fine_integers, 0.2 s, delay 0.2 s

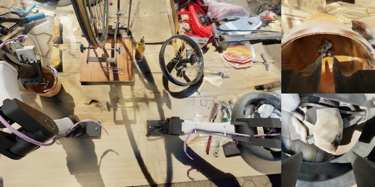R -51 -762 94, 13 -44 -89, -97 -26 -1, 85. L 224 384 75, 32 6 -95, 17 -99 0, 19. Camera -6 0 712, 26 -13 -96, -3 -99 12
-5060,-76187,9431,22285,-17082,5447,8484,22443,38393,7464,-30591,-2651,-5056,1876

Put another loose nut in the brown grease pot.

-5057,-76186,9443,22281,-17075,5455,8470,23080,38854,10255,-30363,-2601,-5526,1768
